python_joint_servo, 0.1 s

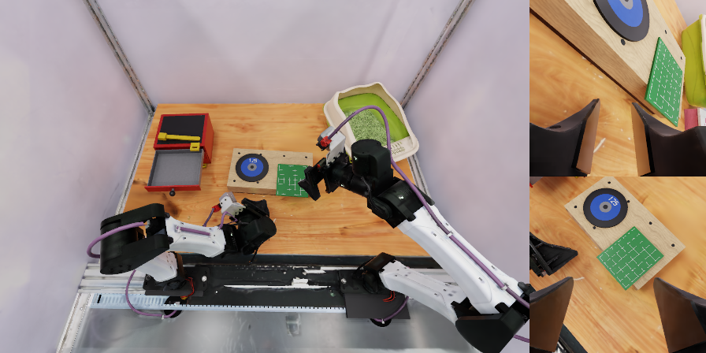R joints 34 55 55 -27 -10 -5, 246 -105 258, 63 64 -45, 71 -70 0, 87. L joints -70 88 28 16 -62 -89, 231 51 72, 94 -2 -34, 24 -67 71, 35. Camera -115 11 854, 50 2 -86, 2 -100 -2
right.servo_j([0.592, 0.960, 0.968, -0.473, -0.172, -0.090])
right.gripper.move(0.087)
left.servo_j([-1.230, 1.537, 0.483, 0.284, -1.082, -1.555])
left.gripper.move(0.035)

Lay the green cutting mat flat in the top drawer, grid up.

right.servo_j([0.590, 0.957, 0.973, -0.479, -0.170, -0.085])
left.servo_j([-1.328, 1.896, 0.586, 0.803, -1.253, -1.762])
left.gripper.move(0.036)
